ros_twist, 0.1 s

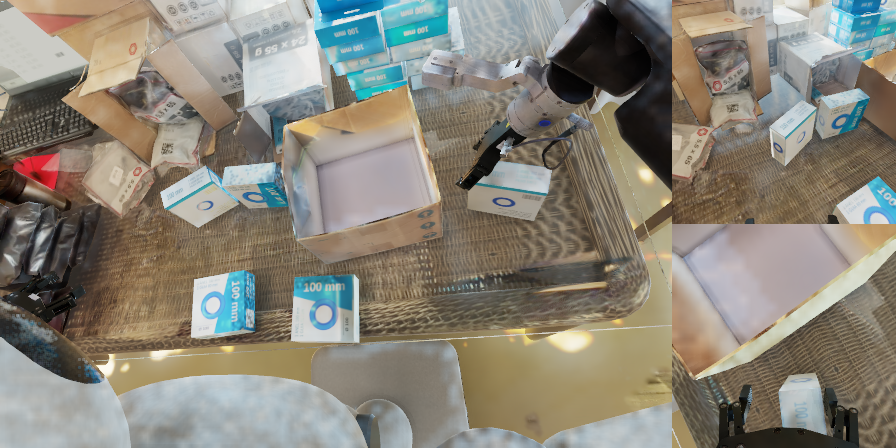R 417 -285 158, 11 42 -90, 87 -49 -12, 69. L 256 426 237, 75 -33 -58, -40 -92 0, 69. Camera 107 -211 718, 37 25 -89, -2 -96 -28

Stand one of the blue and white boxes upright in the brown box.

right_twist: {linear: {x: -0.007, y: -0.021, z: -0.020}, angular: {x: -0.31, y: 0.04, z: 0.27}}
right_gripper: {position: 0.069}
left_twist: {linear: {x: 0.000, y: 0.000, z: 0.000}, angular: {x: 0.00, y: 0.00, z: 0.00}}
left_gripper: {position: 0.069}
